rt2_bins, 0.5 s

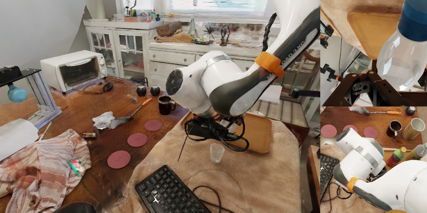R 424 -56 134, -41 -64 -65, 91 -22 -36, 53. Camera 378 525 532, 45 -72 -53, -85 -52 -2

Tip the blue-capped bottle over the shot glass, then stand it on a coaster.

0 128 128 128 128 128 128 216
